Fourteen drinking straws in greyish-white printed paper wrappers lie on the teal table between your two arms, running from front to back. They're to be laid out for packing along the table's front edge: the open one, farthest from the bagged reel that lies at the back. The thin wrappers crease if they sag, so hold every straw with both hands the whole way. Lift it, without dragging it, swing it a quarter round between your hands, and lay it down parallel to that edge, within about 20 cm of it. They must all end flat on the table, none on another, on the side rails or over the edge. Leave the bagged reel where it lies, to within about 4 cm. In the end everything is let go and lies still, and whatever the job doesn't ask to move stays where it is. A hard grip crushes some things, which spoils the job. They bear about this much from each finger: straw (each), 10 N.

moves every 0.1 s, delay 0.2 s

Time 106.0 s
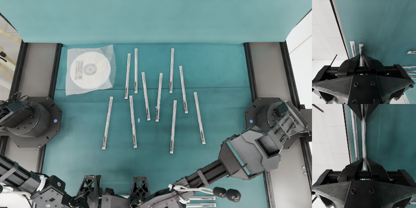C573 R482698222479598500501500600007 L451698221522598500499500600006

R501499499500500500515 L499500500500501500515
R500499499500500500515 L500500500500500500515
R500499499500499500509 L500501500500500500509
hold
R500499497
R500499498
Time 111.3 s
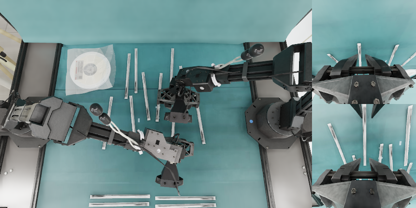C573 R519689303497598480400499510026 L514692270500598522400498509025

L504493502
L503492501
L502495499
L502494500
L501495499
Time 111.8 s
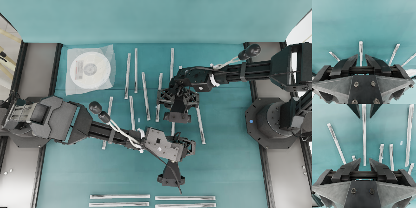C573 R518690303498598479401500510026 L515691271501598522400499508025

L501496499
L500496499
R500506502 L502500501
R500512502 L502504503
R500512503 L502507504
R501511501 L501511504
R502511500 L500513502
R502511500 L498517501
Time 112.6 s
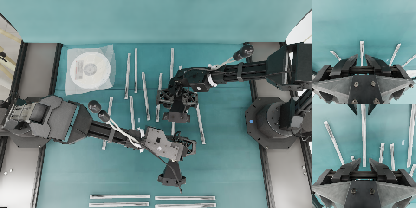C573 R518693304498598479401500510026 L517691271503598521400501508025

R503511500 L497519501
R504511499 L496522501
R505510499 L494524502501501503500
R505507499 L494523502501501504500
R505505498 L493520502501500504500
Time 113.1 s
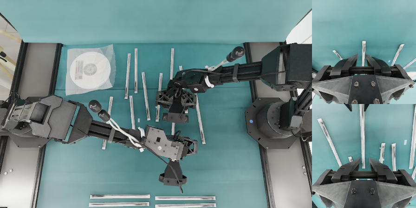C573 R517697304497598479401499510026 L518691271505598520400504509025

R505504499 L493519502502500504500
R505503499 L493518502501500504500
R504502499 L493519502501500504500
R505502499 L493519502501500504500
R504502499 L495514502501500503500
R502501499 L496509501
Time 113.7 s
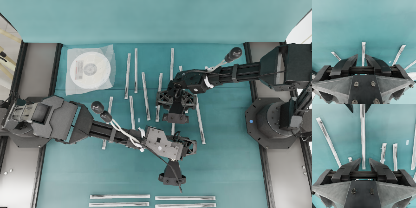C573 R518698304498598479401500510026 L517694271504598521400502509025

L498504501
L499502500
hold
hold
hold
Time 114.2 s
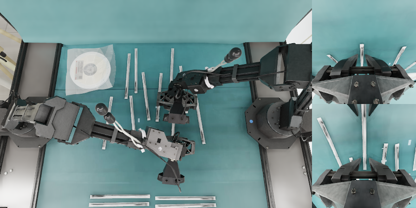C573 R518698304498598479401500510026 L516697271502598521400500509025

hold
L499503500
R500500500 L499505500
L498505500
L499503500
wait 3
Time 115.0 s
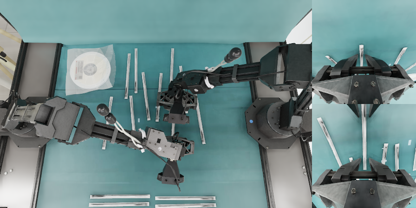C573 R519698304498598479401500510026 L516698271502598521400500509025

hold
R500499500
R500499500500500500481 L500499500500500500482
R500499500500500500481 L500499500500500500482
R500499500500500500490 L500500500500500500490
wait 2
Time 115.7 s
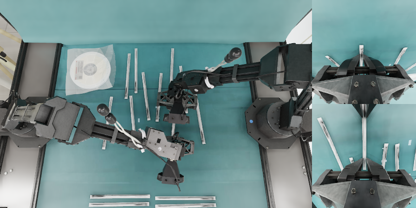C573 R519698304498598479401500510007 L516698271502598521400500509007

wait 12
R499484500 L500484500
R500469499 L501470500
R499473500 L501471500
R498486500 L505474499
R498496500 L506481498499501497500
R498498500 L506483498499501497500
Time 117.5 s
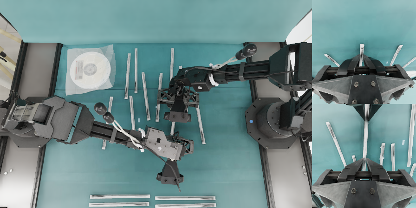C573 R519691304498598479401500510007 L514695272499598522400497508007

R498498500 L507483498499501497500
R498498500 L506484498499501497500
R499499500 L506486498499501497500
L504491499
L503494500
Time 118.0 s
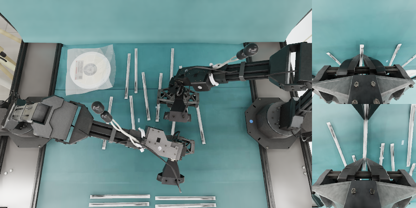C573 R519691304499598479401501510007 L515693272500598522400498509007

hold
hold
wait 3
R502498496500503500500 L499498497500503500500
R504495493500507501500 L498496494500507500500
R511494482500513500500 L494495485500514500500
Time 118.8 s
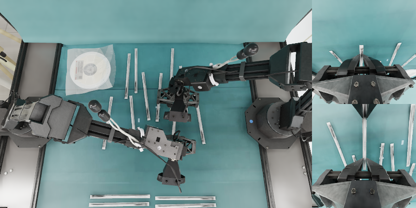C573 R519690304498598479401500511007 L516691272502598521400500510007

R517494473500518499500 L491494478501519500500
R518497464499520500500 L489498472501522500500
R519500461499520500500 L490502472501522501500
R520504460499520499500 L490504473501522501500
R520504460499520499500 L490505473501522501500
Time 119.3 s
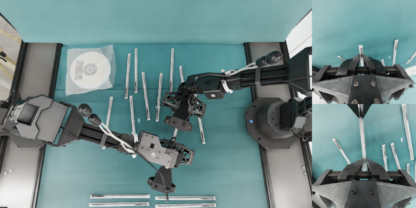C573 R524687294491598481408499538007 L514687263509598520407501536007

R514504471500513499500 L492506482501515501500
R513504472500512500500 L494505484501514501500
R516505467500515499500 L494506482501516501500
R513504471500512499500 L494506485501513501500
R513504469500511500500 L494506483501513501500
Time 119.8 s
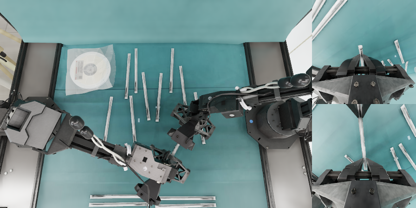C573 R530687280487598484422500563007 L512687253514598517420501560007

R514504467500514500500 L495506484501515502500
R511504473500510500500 L496506488501512501500
R510504472500510500500 L497506487501512501500
R511504469500513499500 L498506486501514501500
R513504463501515499500 L498506483501516501500
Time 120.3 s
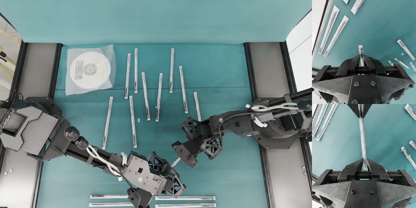C573 R534687268484598486434500576007 L511687245517598514433501574007

R513504461501515500500 L500506482501517500500
R512504462501514500500 L501506483501517500500
R510504462501514501500 L501507482500517500500
R508505462501515500500 L501509482500518501500
R506505460501516500500 L500512482501519501500
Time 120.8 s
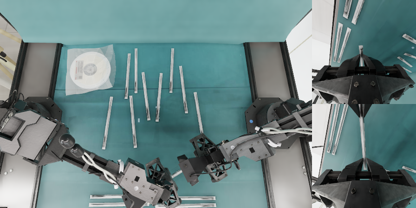C573 R539687253481598490458501591007 L511685237520597510454501589007

R506510462502517500500 L501518484502519501500
R505514464502516500500 L502524485501519502500
R502513475502510500500 L500525491501513503500
R500512480502510500500 L500524493501511502500
R499511481501511500500 L501523494502511502500
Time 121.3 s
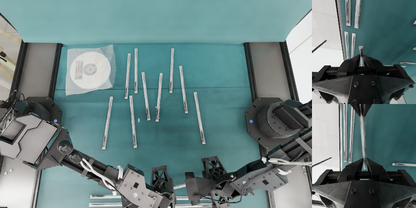C573 R543689236479598496484501599007 L512685229523597503482501598007

R500511481501510500500 L501524494502512502500
R498509486501507500500 L500522495501509502500
R498511493502503500500 L499525498501505502500
R497514499 L499526500
R497514501 L498528502
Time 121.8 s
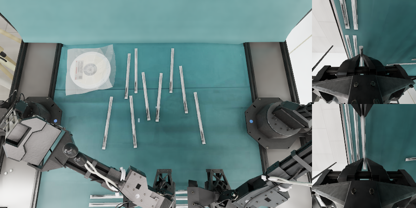C573 R544692227479598499501501600007 L513688226524597499499501600007

R496513502 L497527502502500502500
R496513502 L496529503502500503500
R496514504 L496530504502500503500
R497514504 L496529505502499503500
R497511505 L496527505502499503500
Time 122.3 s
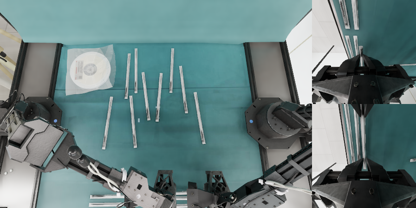C573 R544695226479598499501501600007 L513691225525597498500502600007

R497508505 L495525506503499504500
R498506505 L495522506503499503500
R498507506 L495522506502499504500
R498507506 L495521505502499503500
R499506506 L496521505502499503500
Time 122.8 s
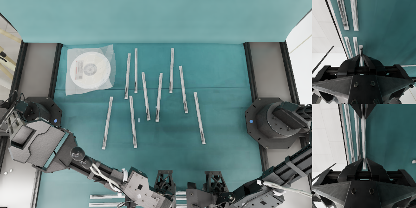C573 R543697226479598499500501600007 L513692225525597498500502600007

R499503505 L496516505502499503500
R500502503 L497510504
R501502501 L498506503
L498503501
L498503500
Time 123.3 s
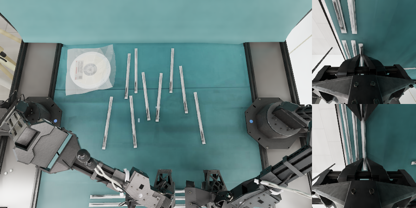C573 R543698228479598500500500600006 L513697226522597500499500600007

hold
hold
hold
R502501500
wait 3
R501500499500500500515 L499500499500501500514
R501500500500500500515 L499500500500501500514
R500499499500500500509 L499500499500501500509
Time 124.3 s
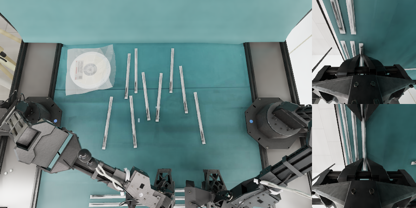C573 R543698228479598500500500600012 L512698227522598500499500600011

hold
L500498498
L500498498
L500499499
R499488499 L501488500
R500478499 L500478500
R499474499499498501506 L497473502499497500506
R497475498498495501506 L496469503499495499506
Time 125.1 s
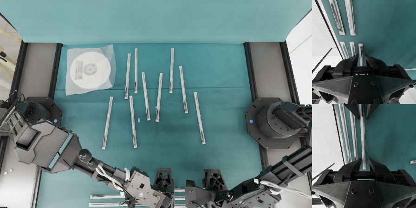C573 R544697229480598502501498600020 L512698227520598501499499600020

R497480500498490499500 L488470513498490499500
R497484502498486498500 L480476523498486501500
R496486504498488498500 L480479524499486501500
R493489505499489498500 L480483529499485501500
R492491505499488498500 L478487532498484501500
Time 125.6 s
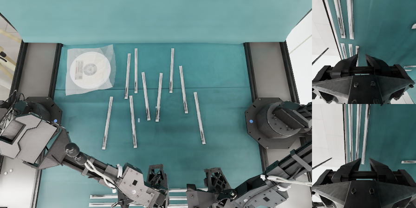C573 R545690229484599499484499599026 L504691233516599504486499599025

R491492504499488498500 L479488533498484501500
R489493505499488498500 L481489535498484501500
R487493505499487498500 L480491536498484502500
R486494504500487498500 L480491536498484502500
R484496505500488497500 L481492538498484502500
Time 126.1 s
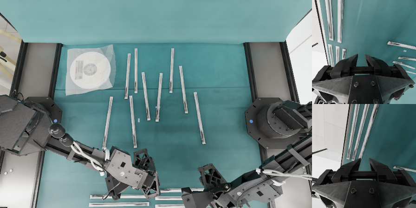C573 R543689232489599497462499593026 L493690247510599505464499593025

R482497506501487497500 L481493538498484501500
R481497506501487497500 L482494538498484501500
R478497508501487497500 L483494539497484502500
R475497508501487498500 L484495540497483502500
R475498509501488498500 L486495538497484502500
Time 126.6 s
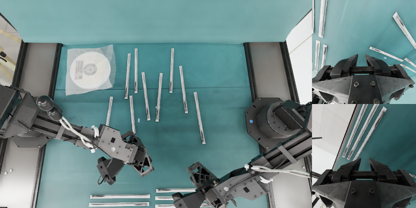C573 R537688235495600497442499581026 L485688263505600505444499583025

R472497511501487498500 L487496538497483502500
R469496512502486497500 L488496539497482502500
R470497512502488498500 L490497535497484502500
R467496514502487498500 L490498536497483502500
R463496517502485498500 L491497537497482502500
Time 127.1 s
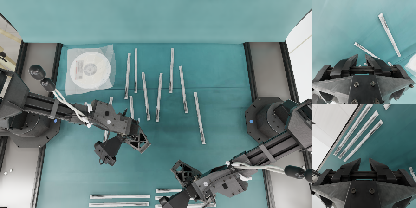C573 R526688239501600500425500566026 L479688279501600501426500568025

R467496516502488499500 L492497531497484502500
R467496519502489499500 L494498528497484502500
R465496519503486499500 L495498527496484502500
R466495519502487500500 L495498525496485502500
R465496522502488500500 L496499525497484502500
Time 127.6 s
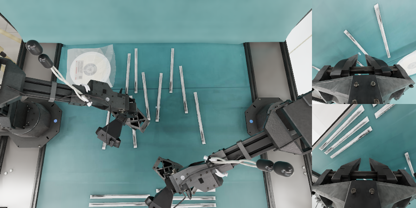C573 R515688245503600505413501549026 L476687291498600497414500551025

R463497524502487500500 L497499523497483501500
R464497525503487500500 L497501520496484501500
R465498526503487500500 L498502518496484501500
R464498527503487501500 L498504517496483501500
R465499528503487501500 L498505515496484502500
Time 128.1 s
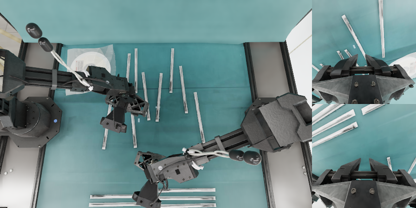C573 R499689255504599511404501526026 L475687302498600491404501528025

R465498530503487501500 L498507512496484502500
R468498530503487501500 L498509510496484502500
R471497528502489501500 L499509508496485502500
R478496520501492501500 L497508506496489502500
R482495518501494502500 L497508504497491502500
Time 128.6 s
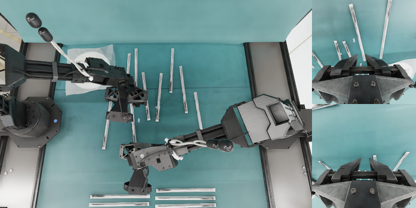C573 R487691266502599517400501505026 L475688307500599486400501507025

R484493516502494502500 L497507503497491501500
R485493515502494502500 L497507502497491501500
R487493515501495502500 L497506502498492502500
R488494513500496502500 L497505502498493502500
R490493512500497502500 L497505502498494501500
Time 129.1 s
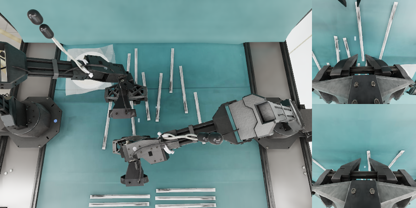C573 R481692271500598519400501494026 L475688308502598483400501495025

R490493511500497502500 L498505502498495501500
R490493510501497501500 L498505502498495501500
R490493511501497502500 L498504502498495501500
R492493509 L498504502499495501500
R494492507 L498504502499496501500
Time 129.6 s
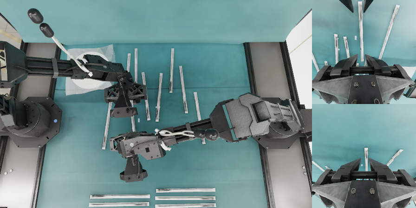C573 R479692274499598520401502489026 L474689308503598481400501491025

R495492505 L498503501
R495492504 L498504501
R495493504 L498503501
R495492504 L499503501
R496493503 L499502500
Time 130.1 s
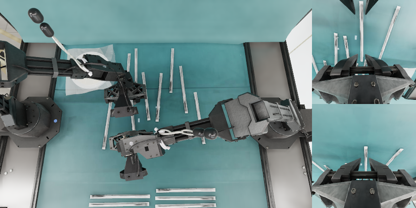C573 R478692275499598521401501488026 L474689308503598481401501488025

R498495503 L499503500
R498495501 L499502500
R499495499
R499496499
R499496499
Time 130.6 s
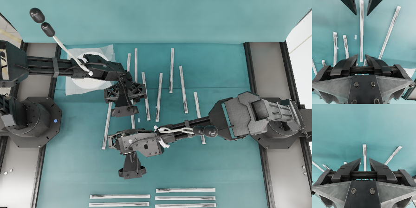C573 R477691276498598521401500488026 L474690308503598480401500487025

R500497499
R500498500
R500498500
R500498500
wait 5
R501507501 L500506500
R501513502 L499512500
R502515502 L499514500
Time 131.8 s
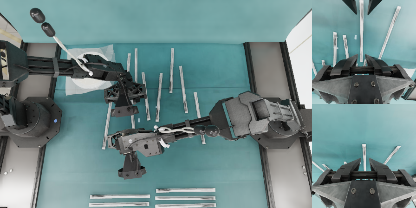C573 R477690276497598521401500488026 L474690308503598480401500487025

R502516502 L499513500
R503517503 L499511500
R503518503 L498510500
R504520503500501497500 L498509500
R504522504501501497500 L498509500
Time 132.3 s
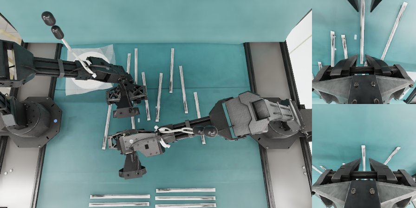C573 R476692276495598520401498487026 L474695308503598480401500486025

R504522504501501497500 L498509500
R505520502501501497500 L498506500
R505518502501501497500 L498503500
R505515502501501497500 L498502499
R505515502501501497500
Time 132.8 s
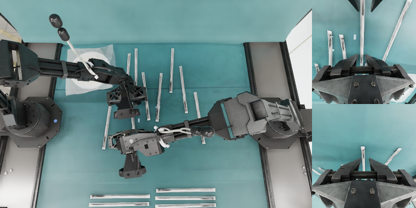C573 R476694276495598520401497487026 L474698308503598480401500486025

R505515502500501497500
R505515502501501497500
R504511502
R503507502
R502504501
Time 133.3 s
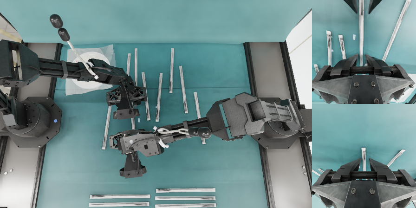C573 R477697277497598520401499488026 L474698308503598480401500487025

hold
hold
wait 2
R500500500500500500481 L500500500500501500482
R500500500500500500481 L500500500500501500482
R500500499499500500491 L501499500500501500490
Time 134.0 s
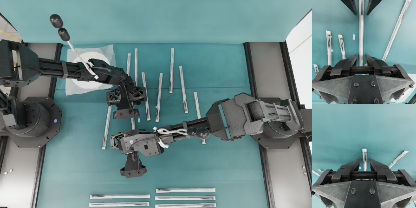C573 R477698277497598521401500488022 L474698308503598480401500487021

hold
hold
hold
hold
hold
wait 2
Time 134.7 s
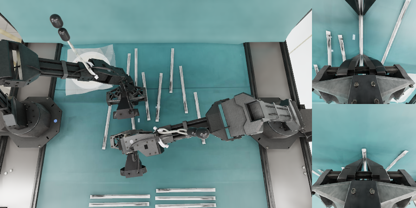C573 R477698277497598520401500489007 L473698308503598480401500487007

R500485500 L501484500
R500470501 L501470500
R499472500 L503471500
R496476500 L504480501
R495484500 L503489501
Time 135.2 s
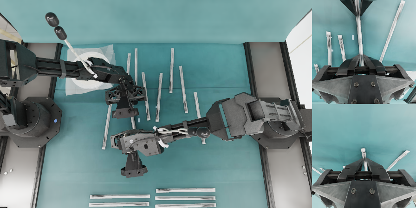C573 R478696277500598521401502488008 L473695308500598480401498488007

R495485500 L504491501
R495486499 L504491501
R495485499 L505490501
R495487499 L503493501
R497492499 L503496500
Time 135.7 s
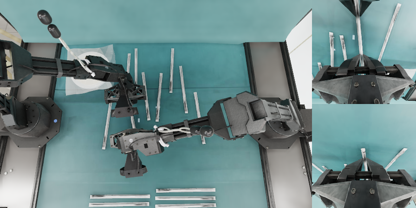C573 R478693277499598520401502489008 L473692308501598480401499488007

R498496499
hold
hold
hold
hold
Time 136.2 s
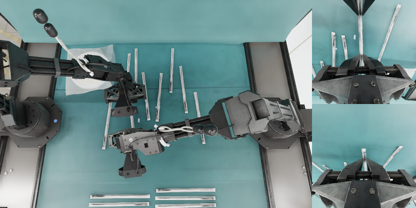C573 R477691277498598520401500489007 L473691308502598480401500488007

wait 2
R501499496500496500500 L498498496500497500500
R503497492500493500500 L495496492500493500500
R506495484501486499500 L489494481500487500500
R508494476501481499500 L483495470500482501500
R509497469500478499500 L481498461499480501500
R509500468500478500500 L480500458499480501500
R507503481500486499500 L485504472499488501500
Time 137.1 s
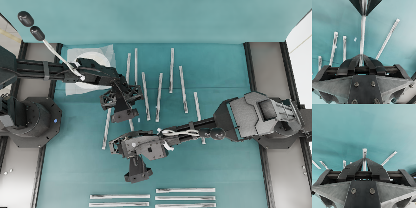C573 R479688270493598519405500468007 L470687301508598482406501465007

R506504482500487499500 L485504472500488501500
R507505481501485499500 L483505468500485502500
R506504483501487499500 L485505471500488502500
R505504480501486499500 L486505468500489501500
R505505482501484499500 L484505466500486501500
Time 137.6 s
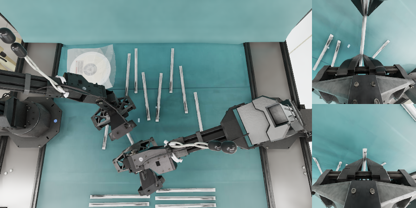C573 R481687260489598517416500446007 L465687287512598484417501444007

R504504485500487500500 L485506471500489501500
R504504483500487500500 L486505468500489501500
R503503483500485499500 L486505466500486501500
R502504488500489499500 L488505472501491501500
R502504486501489499500 L489504471501491501500
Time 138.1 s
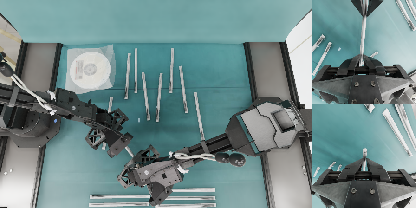C573 R482688251485598514431500428007 L461687274515598486433500426007

R501504485501487500500 L488505469501488501500
R500503482500484500500 L487505462501486501500
R499503480500483500500 L487505461501486500500
R498504481500484500500 L488505462501486500500
R498505480500484500500 L490505462501486500500
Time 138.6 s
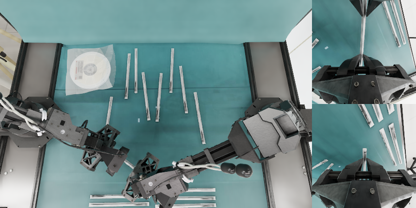C573 R483687242483598510449500414007 L457687259518598489452499412007

R499507480500483499500 L492505461502486500500
R499510481501482499500 L493506462502485501500
R498517482501482499500 L493511462502485501500
R498521483501482499500 L494515464503485501500
R499521489501488498500 L497514475503490501500
